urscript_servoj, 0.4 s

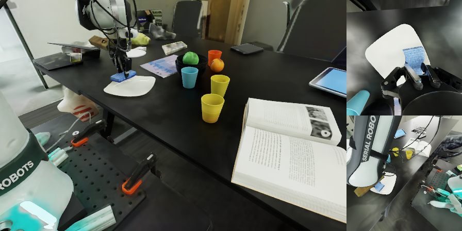R joints 6 49 35 -102 -41 137 66, 495 406 49, 0 0 -100, 3 100 0, 47. Camera 53 -309 395, 60 54 -59, 66 -75 0
servoj([0.1117, 0.8636, 0.6157, -1.7839, -0.7071, 2.3964, 1.1432])
rq_move(119)

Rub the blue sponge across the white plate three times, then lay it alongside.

servoj([0.0975, 0.8461, 0.6243, -1.8099, -0.6991, 2.3999, 1.1296])
rq_move(234)
